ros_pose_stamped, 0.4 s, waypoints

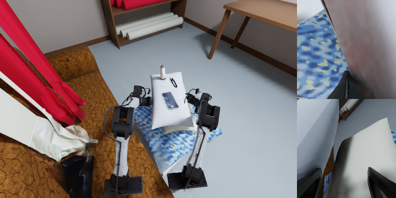R 588 -325 171, 88 41 -26, 14 -73 -67, 72. L 532 -28 191, 38 -62 -69, -39 -78 49, 0. Camera -86 27 1012, 62 -3 -78, -8 -100 -2
right_pose: {position: {x: 0.5885, y: -0.3251, z: 0.1710}, orientation: {x: -0.781, y: 0.131, z: -0.502, w: 0.347}}
right_gripper: {position: 0.0716}
left_pose: {position: {x: 0.5324, y: -0.0276, z: 0.1913}, orientation: {x: 0.910, y: -0.131, z: 0.251, w: 0.303}}
left_gripper: {position: 0.0000}

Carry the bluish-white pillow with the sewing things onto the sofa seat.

right_pose: {position: {x: 0.5726, y: -0.2433, z: 0.2020}, orientation: {x: -0.771, y: 0.067, z: -0.511, w: 0.375}}
right_gripper: {position: 0.0725}
left_pose: {position: {x: 0.4927, y: 0.0160, z: 0.2470}, orientation: {x: 0.881, y: -0.150, z: 0.289, w: 0.343}}
